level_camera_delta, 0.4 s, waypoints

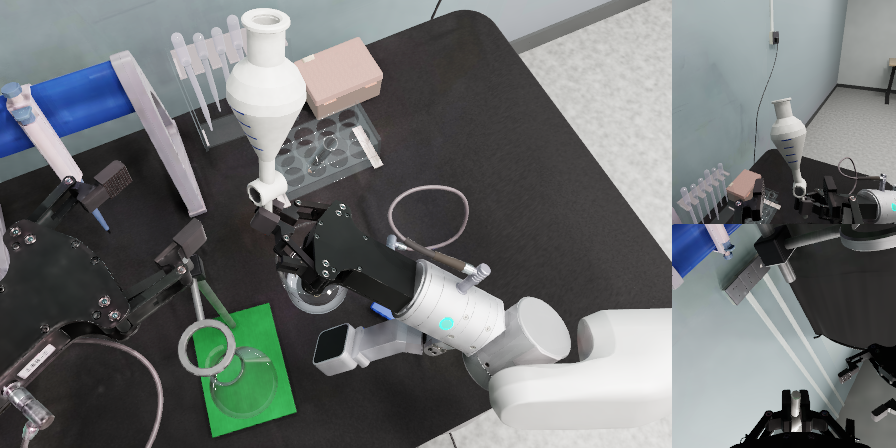R -54 421 185, -86 -38 34, -17 -41 -90, 8. L -116 312 138, 60 11 79, 80 -2 -60, 58. Camera 765, 0 92 39, 100 0 0

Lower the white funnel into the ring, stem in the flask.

R498502499543503493492 L524459510507501495499
